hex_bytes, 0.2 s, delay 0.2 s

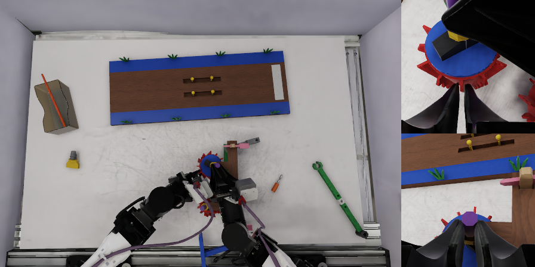R 52 705 -1, -20 15 97, 95 25 15, 12. L 1 749 -19, 74 45 50, 50 14 -86, 3. Camera 841, 1 99 13, 100 -1 0

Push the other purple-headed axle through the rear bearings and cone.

80F80B7F37F27F57F3B097F47E980380B7F4800FFF
